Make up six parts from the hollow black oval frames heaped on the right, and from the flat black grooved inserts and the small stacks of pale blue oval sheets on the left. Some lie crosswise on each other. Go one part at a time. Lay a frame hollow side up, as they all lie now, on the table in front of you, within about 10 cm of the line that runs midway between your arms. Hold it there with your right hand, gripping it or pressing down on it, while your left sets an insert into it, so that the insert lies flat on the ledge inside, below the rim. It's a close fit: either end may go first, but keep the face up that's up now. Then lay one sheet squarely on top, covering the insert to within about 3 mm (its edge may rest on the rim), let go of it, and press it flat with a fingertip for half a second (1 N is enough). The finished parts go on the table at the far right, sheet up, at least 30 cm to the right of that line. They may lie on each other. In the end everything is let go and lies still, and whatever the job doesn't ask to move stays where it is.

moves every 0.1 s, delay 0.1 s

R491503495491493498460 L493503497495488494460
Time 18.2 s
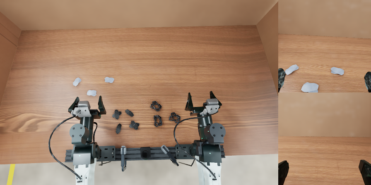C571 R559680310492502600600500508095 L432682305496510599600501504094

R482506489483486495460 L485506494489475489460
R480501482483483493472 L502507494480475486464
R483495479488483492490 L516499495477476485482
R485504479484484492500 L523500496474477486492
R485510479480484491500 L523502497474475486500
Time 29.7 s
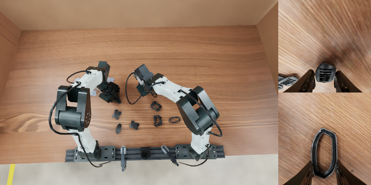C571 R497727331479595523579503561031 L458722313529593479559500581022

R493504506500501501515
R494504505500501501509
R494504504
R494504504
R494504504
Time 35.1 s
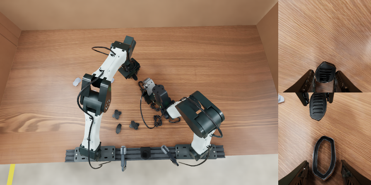C571 R496725332445555563576501565045 L481714345520598493576489564022

hold
R500500500500500500481
R500500500500500500481
R500500500500500500490
hold
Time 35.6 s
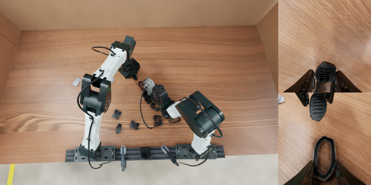C571 R496725332445554563576501565030 L481714345520598493576489564022

hold
hold
R500500500500500500506
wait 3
R500501500 L504499497500499500500
R500502500 L507498495500498500500
R500502500 L514504490497500501500
R500502499 L518510485495503502500
R501502499 L517511487495503502500
R501502499 L513511490495503502500
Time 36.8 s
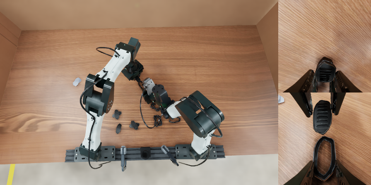C571 R495725332445554563576501565030 L486715342519598489578492563022

R501502499 L506505495
R501502499 L502501500
R501502498
R501502498
R501502498
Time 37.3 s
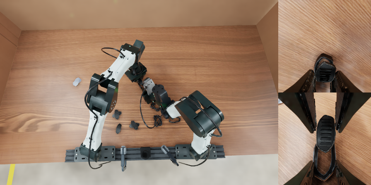C571 R495725332445554563576501565030 L489717340517597485579495561022

R501502498
R501502498
R501502498
R501502499
R501502498
R501502498
R501502498
R501502498
R501502499
R501502499
R501502499
R501502499
R501502499
R501502499
R501502499
R501502499
hold
R501502499
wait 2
L502504494498500501500
L505509489496500502500
L507513486495501503500
L509515485494502503500
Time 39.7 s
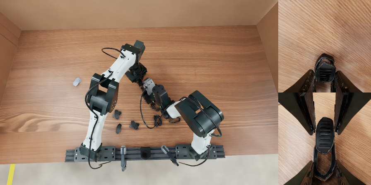C571 R495725332445554563576501565030 L490718339516597484579497561022

L506512489496502502500
L503508495
L501502499
L501502499
L500503499
L501503499
L501502499
L500502498
L500502498
L500502498
L500502498
L500502498
L500502498
L500502498
L499502498
L502501496
